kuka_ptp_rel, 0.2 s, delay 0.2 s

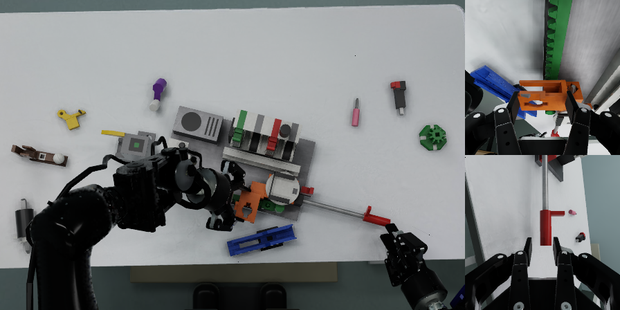R joints -9 -55 24 94 -15 -4 39, 264 -304 46, 82 29 -49, 54 -15 83, 33. L joints -87 4 37 -65 -74 1 33, 328 5 57, -12 -48 -87, 97 -25 1, 62. Camera 186 27 1243, 21 0 -98, -1 -100 0

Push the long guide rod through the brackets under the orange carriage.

R: PTP_REL {A1 -1.50, A2 1.56, A3 3.33, A4 -0.78, A5 -1.41, A6 0.57, A7 -2.24}
R: GRIP(32.8)
L: GRIP(21.4)
